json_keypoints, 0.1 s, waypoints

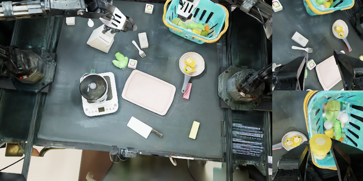R 241 -180 185, -1 0 -100, 92 -39 -1, 33. L 158 37 227, 22 -64 -73, -58 -69 43, 51. Camera -247 -15 953, 21 1 -98, 9 -100 1
{"right": {"points": [242.0, -179.4, 305.4, 216.6, -169.5, 185.6, 265.1, -190.2, 185.3]}, "left": {"points": [131.4, 114.8, 315.0, 137.0, 13.0, 242.4, 178.4, 61.9, 211.8]}}

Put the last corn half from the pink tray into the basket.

{"right": {"points": [281.8, -202.7, 277.7, 272.6, -198.5, 157.7, 291.1, -206.2, 157.7]}, "left": {"points": [149.7, 97.0, 323.7, 159.1, -0.5, 246.2, 192.8, 51.9, 215.5]}}
